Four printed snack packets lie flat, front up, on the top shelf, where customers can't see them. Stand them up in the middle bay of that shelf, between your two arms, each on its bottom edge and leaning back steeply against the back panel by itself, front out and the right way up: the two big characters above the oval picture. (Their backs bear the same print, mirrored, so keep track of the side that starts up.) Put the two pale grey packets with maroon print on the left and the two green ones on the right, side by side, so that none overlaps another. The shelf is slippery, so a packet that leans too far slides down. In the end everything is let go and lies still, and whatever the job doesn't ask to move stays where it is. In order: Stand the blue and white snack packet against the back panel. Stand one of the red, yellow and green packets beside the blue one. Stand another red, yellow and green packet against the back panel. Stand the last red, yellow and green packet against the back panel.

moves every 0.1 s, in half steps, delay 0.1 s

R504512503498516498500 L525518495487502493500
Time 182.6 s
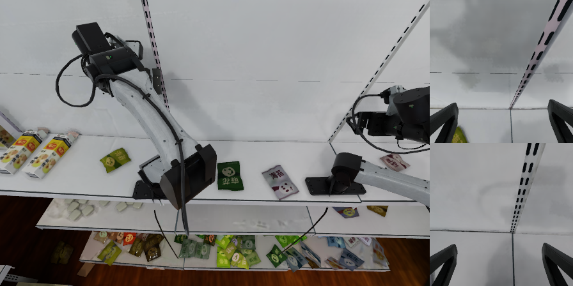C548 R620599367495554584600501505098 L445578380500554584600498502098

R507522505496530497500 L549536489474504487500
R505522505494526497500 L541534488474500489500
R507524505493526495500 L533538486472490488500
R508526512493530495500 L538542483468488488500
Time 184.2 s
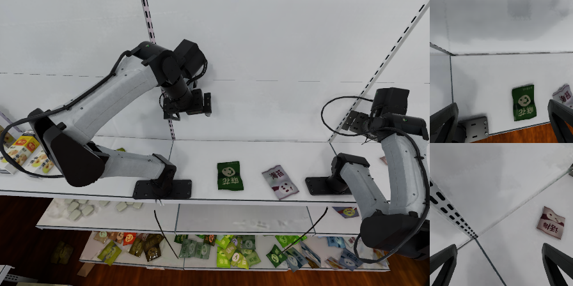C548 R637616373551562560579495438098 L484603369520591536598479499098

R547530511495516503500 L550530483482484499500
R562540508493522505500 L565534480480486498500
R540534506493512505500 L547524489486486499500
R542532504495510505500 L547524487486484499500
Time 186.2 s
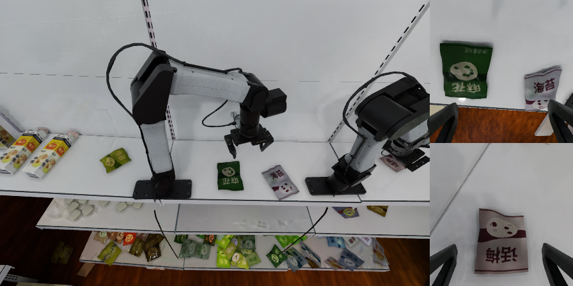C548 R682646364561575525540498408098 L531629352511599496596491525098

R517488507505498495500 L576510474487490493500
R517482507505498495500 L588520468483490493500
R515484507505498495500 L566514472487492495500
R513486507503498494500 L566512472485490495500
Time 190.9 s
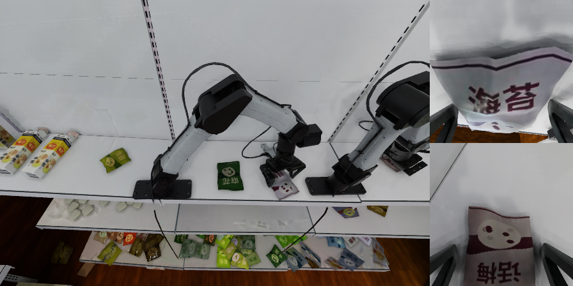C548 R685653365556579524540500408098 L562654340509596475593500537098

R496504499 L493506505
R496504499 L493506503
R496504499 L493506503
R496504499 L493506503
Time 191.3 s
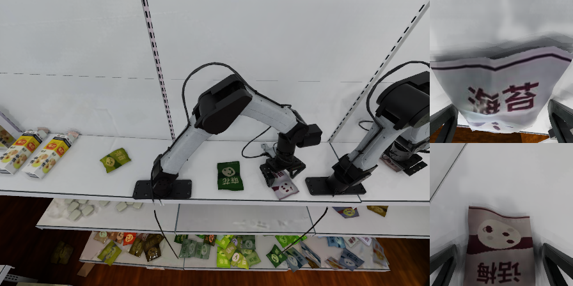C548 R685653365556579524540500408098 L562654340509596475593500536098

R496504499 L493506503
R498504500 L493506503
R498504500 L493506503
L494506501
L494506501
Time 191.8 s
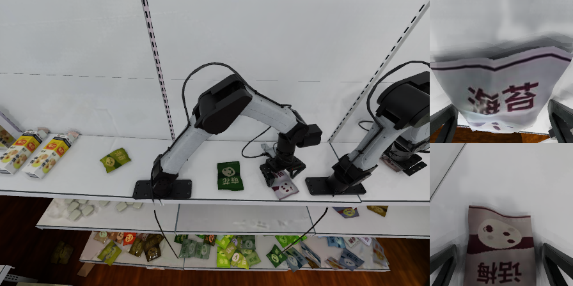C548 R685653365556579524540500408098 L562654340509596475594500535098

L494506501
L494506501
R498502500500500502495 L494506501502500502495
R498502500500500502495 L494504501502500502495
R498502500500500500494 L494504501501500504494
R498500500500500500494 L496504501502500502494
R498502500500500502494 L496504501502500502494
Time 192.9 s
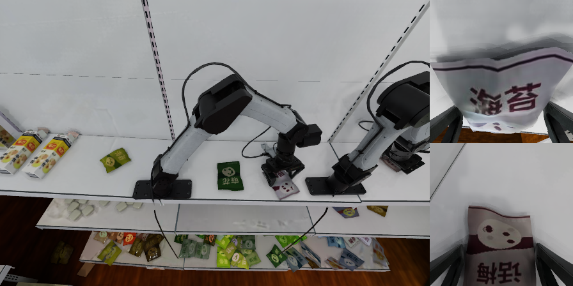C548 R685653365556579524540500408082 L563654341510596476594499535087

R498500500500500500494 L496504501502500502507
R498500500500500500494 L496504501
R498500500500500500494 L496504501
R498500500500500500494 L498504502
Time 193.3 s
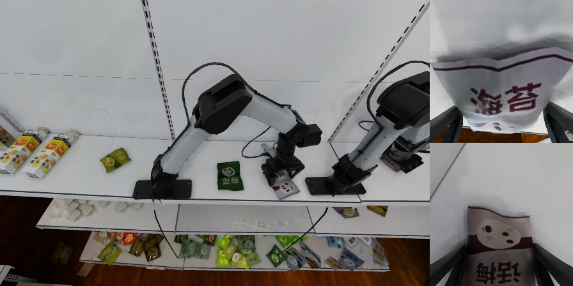C548 R685653365556579524540500408076 L563654341510596476594499535087

R498500500500500500495 L498504502
R498500500500500500507 L498504502
L498504502
L498504502
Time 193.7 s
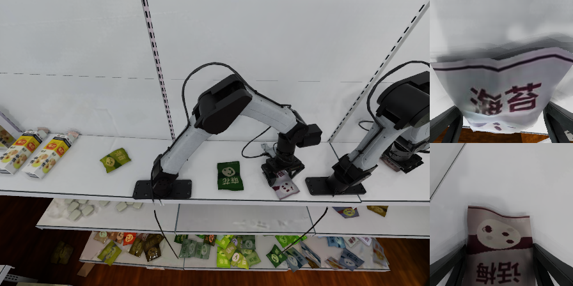C548 R685653365556579524540500408075 L563654341510596476594499535087

L498504502
L498504502
R498472500501498494500 L495468503502500498500
R496444501502498488500 L495432503503500493500
R487430506497488481500 L474420517516502493500
R479430512490478478500 L468408530525506488500
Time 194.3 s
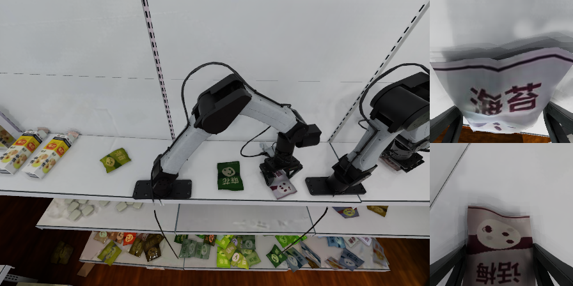C548 R683649364557579525540500408075 L559653341505597477594503535087

R484456511489478484500 L483410527522506482500
R477466512483474484500 L481412533526510481500
R468470510478472488500 L466420538530512483500
R469466512478470486500 L464424540529510485500
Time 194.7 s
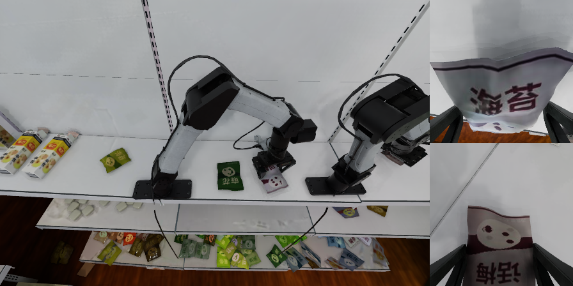C548 R678642366558576528549494413075 L551648345502599489595501532087

R473460511477470481500 L461420545533512486500
R472458509475468481500 L456420549535512486500
R476456510477472481500 L459426543533512488500
R478450510477470479500 L459426545535512488500
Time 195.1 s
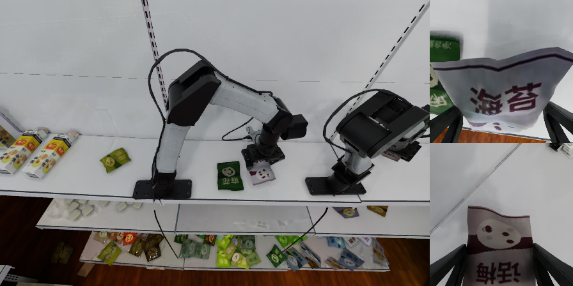C548 R670638367556577530562485423075 L541643351500600505596499526087

R478444510478468477500 L454430548537512489500
R486438511483472474500 L459434543533512488500
R487432514483470472500 L456434547535512488500
R479432512481468474500 L452436550539512489500
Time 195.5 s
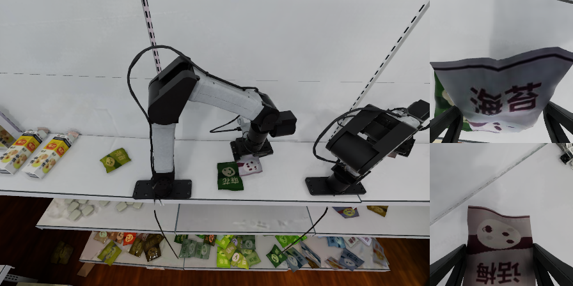C548 R663635368555578532573475436075 L530638357498598521598498520087

R484438511484472477500 L461440543534510490500
R484434511485470475500 L463440546537510489500
R478434510482468476500 L456444549541512489500
R484440511484472477500 L463448542535510488500
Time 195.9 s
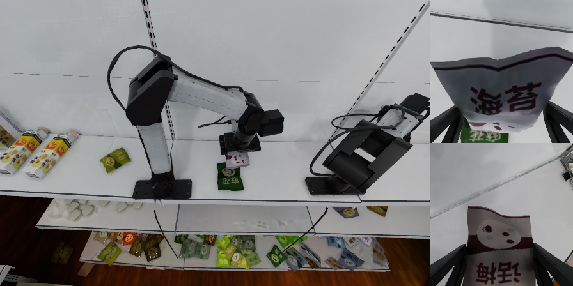C548 R657630369553578534581466452075 L519635362496593537599499514087

R484436511485470475500 L463448546538510491500
R474434507483468474500 L456452549542512492500
R482442507488474477500 L464456540534510492500
R482438509488472475500 L461456541538508493500
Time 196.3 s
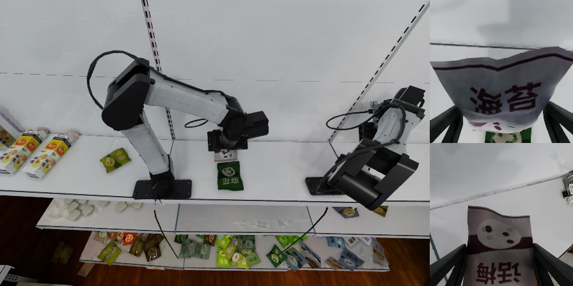C548 R650624370552577537585457470075 L509633368496585553600499508087

R474438507485468475500 L456460547544510494500
R468432510483460472500 L440466548549508497500
R470430508485460473500 L436464549553508500500
R470436507485462473500 L438468545553506502500
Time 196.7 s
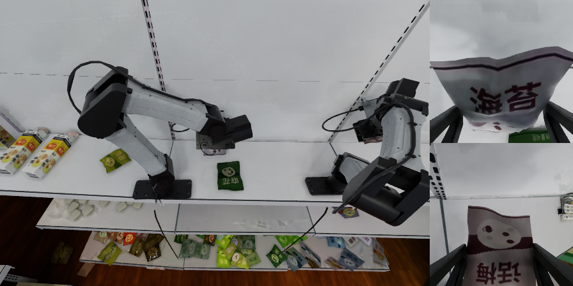C548 R643619371549577541586450493075 L500633374498572569600500504087

R474440507487464473500 L443468542550504504500
R487448506492474476500 L459468533540502504500
R491450504494478478500 L468470530532502502500
R489454504494478480500 L478474528529502497500
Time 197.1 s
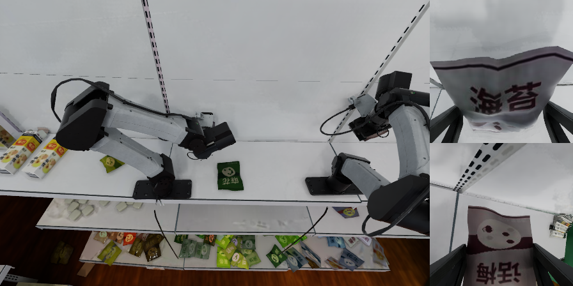C548 R637614371546578544581444515075 L489634379497555583600503502087

R488454508494476480500 L483476525525502497500
R496460509497484483500 L490476520518504499500
R498466508497486485500 L498476520513504496500
R498468508496486487500 L506478520510504492500
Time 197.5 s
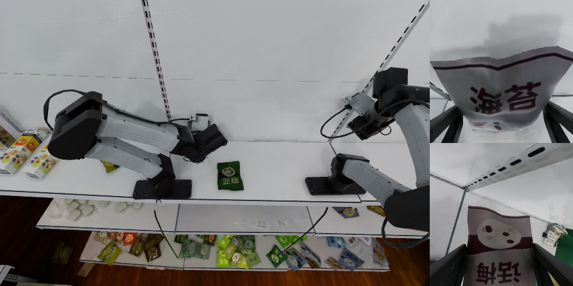C548 R633611371544577546576441528075 L485635382496546589600504502087

R495468507496484487500 L510480520508506489500
R494468509497484485500 L513482519507506487500
R494468509497484485500 L517484518505508487500
R498468510498488487500 L519484516503508486500
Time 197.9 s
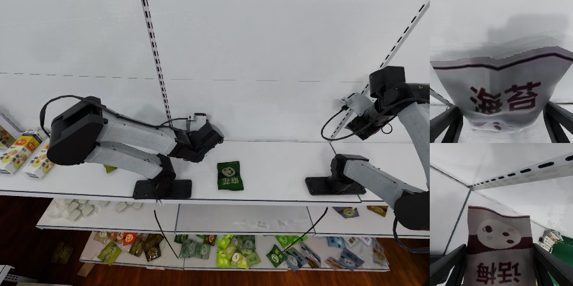C548 R631610371541578546571440537075 L484636385496543590600503503087

R502470509502494490500 L520482510502508488500
R507472507504498491500 L521480506502508490500
R507474507504500491500 L522478504502508488500
R507474507503500493500 L521476506503506486500
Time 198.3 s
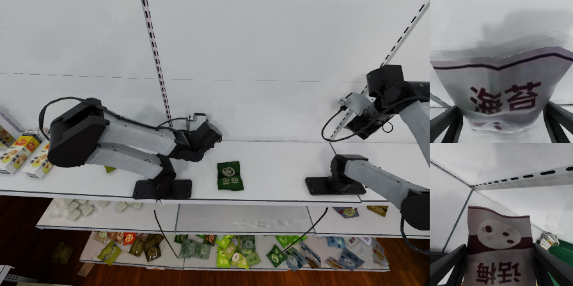C548 R630609371541578547569440541075 L484637386496543590600504502087

R509474508505502493500 L521476506503506486500
R509476508505502493500 L521474506503506484500
R507482505503502494500 L519476506503504486500
R503488505 L515480505502502490500
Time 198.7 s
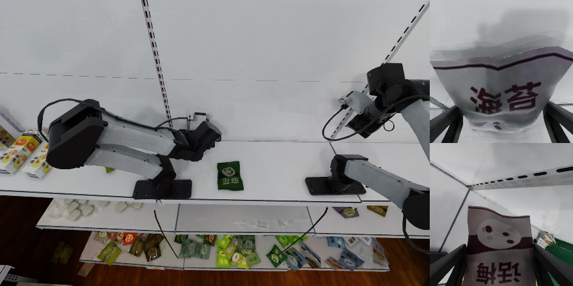C548 R630607371543577547567438540075 L484636386499543590600501500087

R501494504 L511484504502502492500
L511484504503500494500
L509484504
L506490503
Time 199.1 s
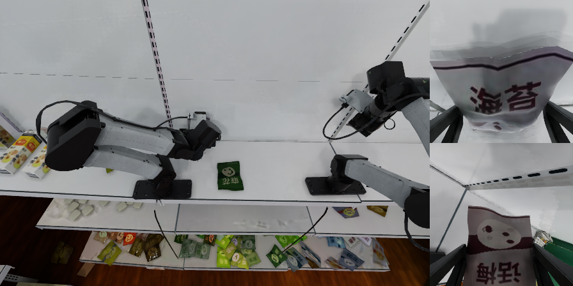C548 R631606372544576547567437540075 L486635386501543590600499499087

L502496500
hold
hold
R486502499494484497500 L499512506500498502500
R472506499489470492500 L498524512497496504500
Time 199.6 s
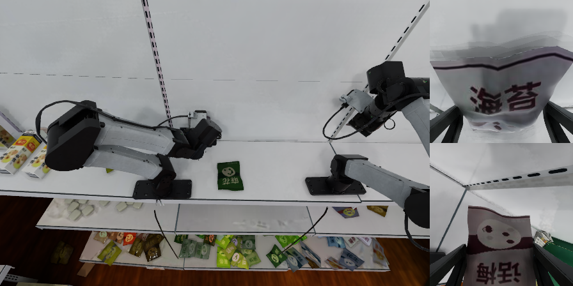C548 R631606372544576548566437540075 L487633387502542591600497499087

R462508497484460487500 L494532509494496511500
R462506497483458484500 L487534504491496515500
R465506499483462484500 L489522502494498511500
R465506499485464485500 L494510501
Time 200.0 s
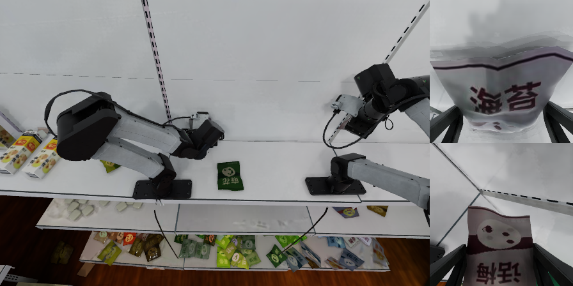C548 R623608372536579550550438560075 L487637388498544590600501502087

R464506499485464485500 L496504501498500502514
R463506501487464483500 L496504501498500502512
R461508503487464483500 L496504501498500502507
R458510504487464483500 L498504500
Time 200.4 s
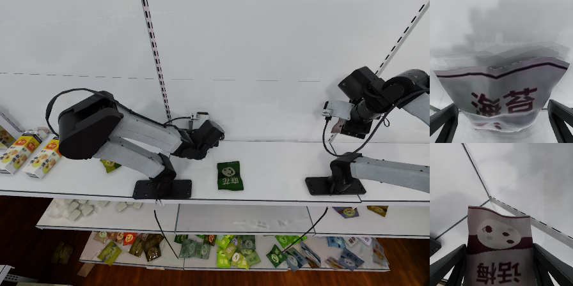C548 R616609372530581551528442576075 L486638388497544590600502502098

R455510504487462481500 L500498490503506494500
R453510503487462481500 L501494482507510487500
R448512504488462479500 L497488461501506496500
R446512504490462480500 L493498442492502511500
